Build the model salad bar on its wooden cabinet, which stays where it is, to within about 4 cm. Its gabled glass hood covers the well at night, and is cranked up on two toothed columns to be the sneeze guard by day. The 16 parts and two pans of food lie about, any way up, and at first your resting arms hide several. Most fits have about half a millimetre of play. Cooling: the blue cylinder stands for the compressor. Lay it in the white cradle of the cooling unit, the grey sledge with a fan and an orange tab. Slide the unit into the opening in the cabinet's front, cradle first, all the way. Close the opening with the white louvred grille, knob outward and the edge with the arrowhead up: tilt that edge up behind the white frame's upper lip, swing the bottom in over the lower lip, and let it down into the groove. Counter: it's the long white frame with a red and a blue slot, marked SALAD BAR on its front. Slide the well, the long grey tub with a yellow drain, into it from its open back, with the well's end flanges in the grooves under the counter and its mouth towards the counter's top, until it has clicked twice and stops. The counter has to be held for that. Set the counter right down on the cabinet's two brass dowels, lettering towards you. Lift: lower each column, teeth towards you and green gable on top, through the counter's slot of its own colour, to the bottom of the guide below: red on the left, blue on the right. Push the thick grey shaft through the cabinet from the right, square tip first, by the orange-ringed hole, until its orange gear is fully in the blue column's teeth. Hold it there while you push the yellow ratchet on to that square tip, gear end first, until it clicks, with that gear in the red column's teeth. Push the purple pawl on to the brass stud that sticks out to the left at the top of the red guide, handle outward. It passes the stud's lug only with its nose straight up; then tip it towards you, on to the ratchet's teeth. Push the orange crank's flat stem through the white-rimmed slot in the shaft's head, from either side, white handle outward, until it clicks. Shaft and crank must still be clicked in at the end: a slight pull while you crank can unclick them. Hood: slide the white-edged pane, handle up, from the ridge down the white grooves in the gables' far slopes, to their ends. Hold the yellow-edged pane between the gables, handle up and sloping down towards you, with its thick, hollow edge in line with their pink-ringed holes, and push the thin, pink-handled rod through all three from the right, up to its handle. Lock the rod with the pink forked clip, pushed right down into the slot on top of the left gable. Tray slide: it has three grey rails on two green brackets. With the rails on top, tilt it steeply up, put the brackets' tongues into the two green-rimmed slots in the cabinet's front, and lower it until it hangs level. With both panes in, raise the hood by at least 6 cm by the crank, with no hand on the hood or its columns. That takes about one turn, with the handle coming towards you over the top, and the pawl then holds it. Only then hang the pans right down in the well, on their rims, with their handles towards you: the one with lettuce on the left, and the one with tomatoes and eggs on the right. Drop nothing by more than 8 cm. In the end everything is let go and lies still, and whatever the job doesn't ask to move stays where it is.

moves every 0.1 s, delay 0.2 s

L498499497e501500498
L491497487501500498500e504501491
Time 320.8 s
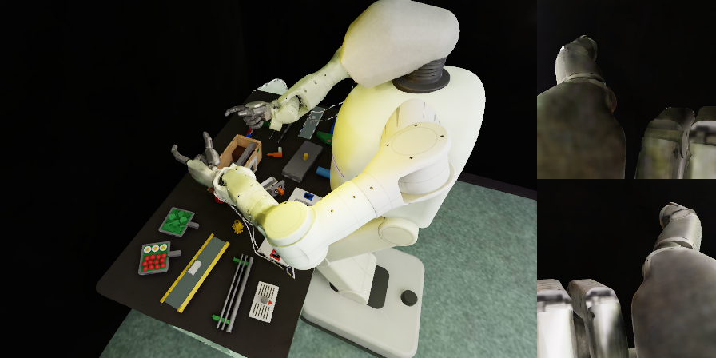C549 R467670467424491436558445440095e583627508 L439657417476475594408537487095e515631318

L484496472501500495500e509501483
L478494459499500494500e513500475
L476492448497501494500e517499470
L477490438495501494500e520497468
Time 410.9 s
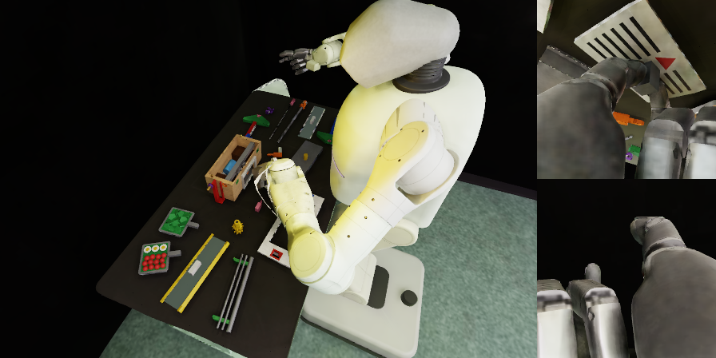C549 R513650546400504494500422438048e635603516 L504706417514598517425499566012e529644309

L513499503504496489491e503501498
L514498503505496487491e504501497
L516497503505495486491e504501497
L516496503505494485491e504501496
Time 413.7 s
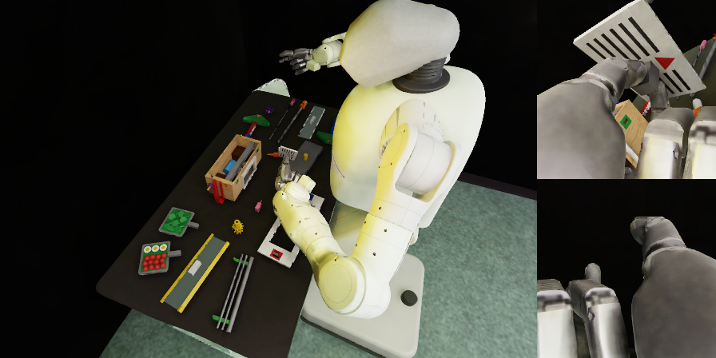C549 R513650546400504494500422438048e635603516 L515678422511460591506592540012e544646297

L489503491503490476491e506499496
L489504491503491477491e505499496
L490505491502491478491e505499496
L491506491502492478491e505499496
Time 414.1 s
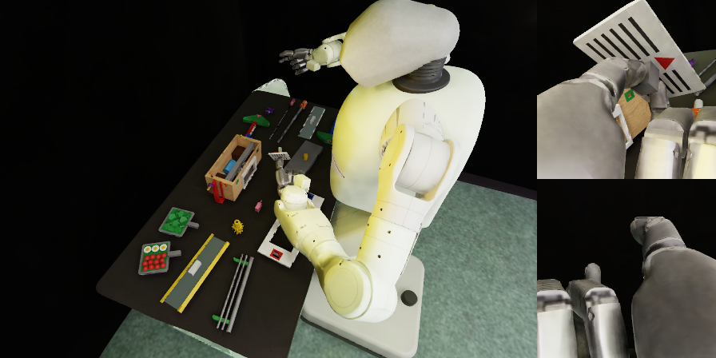C549 R513650546400504494500422438048e635603516 L510678418481457588532583547012e547646295

L493506491503492479491e504499497
L494507492502493480491e504498497
L494507492502494481491e504499497
L495506492503494482491e504498497
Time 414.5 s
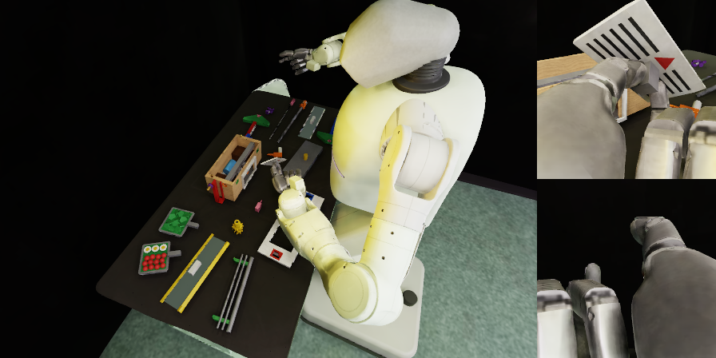C549 R513650546400504494500422438048e635603516 L506680414457464583550567555012e549645293

L497506493502494483491e503498497
L497506493502495484491e503498497
L498506493502495485491e503499498
L498506494502496487491e503499498
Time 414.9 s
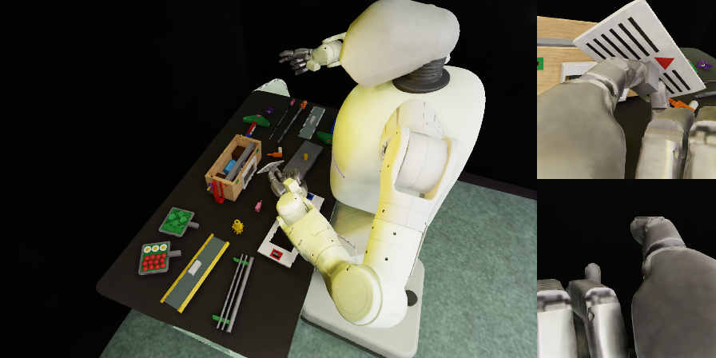C549 R513650546400504494500422438048e635603516 L504683411442474577561550562012e550644292

L499504495502497488491e502499498
L499504496502497489491e502499498
L500503497502497491491e502499499
L500503497501498493491e502499499
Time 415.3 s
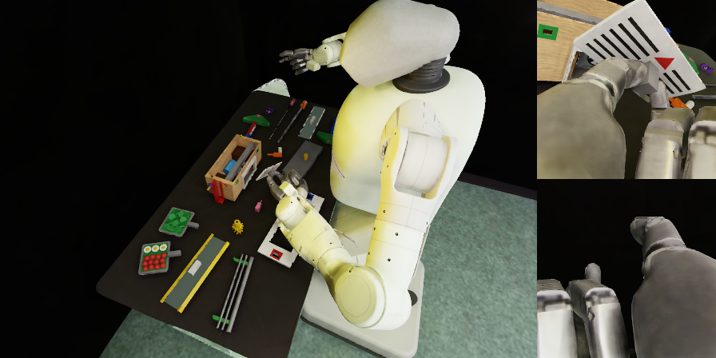C549 R513650546400504494500422438048e635603516 L503685408433484573565535567012e551644291

L500502497501498494491e502499499
L500501498501499496491e501500499
Le500500500
Le500500500
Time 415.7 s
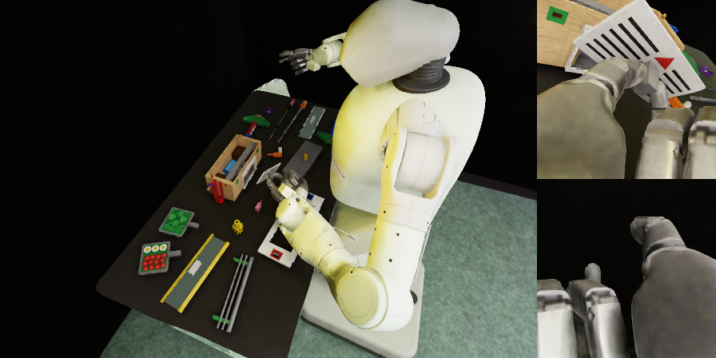C549 R513650546400504494500422438048e635603516 L503686407430490570566527570012e552644291

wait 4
L497502501500498498491e501502501
L489505502500494495491e501507505
L480509504499489491491e501513510
L475513506499486486491e501518515
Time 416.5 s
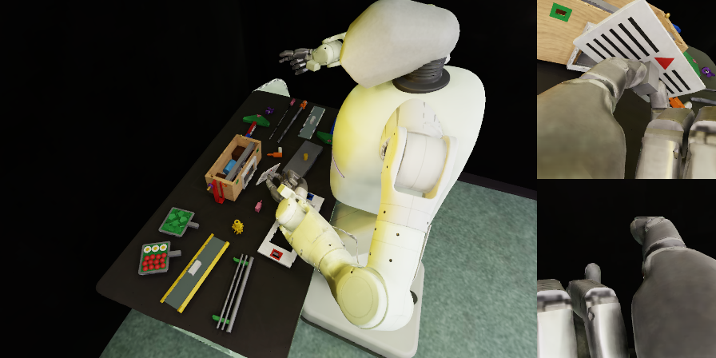C549 R513650546400504494500422438048e635603516 L502687407427492568565525572012e552645292

L474518508499485482491e502521519
L478521511499485479491e501523523
L485523514499486477491e501523525
L492522517499490476491e501522527
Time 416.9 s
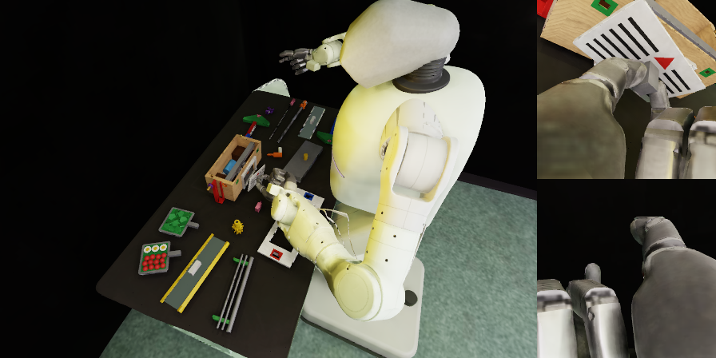C549 R513650546400504494500422438048e635603516 L491694410415512551553512584012e553652298

L500519520500493476491e501520527
L506515522500496478491e501517526
L510511521501499481491e500514523
L509506518501500486491e500509518
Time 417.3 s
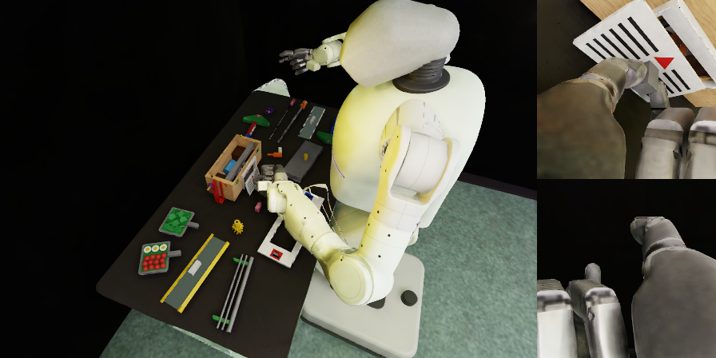C549 R513650546400504494500422438048e635603516 L489703417419543539542497591012e554660309

L506502511500500492491e500506511
L502500505e500502504
hold
hold
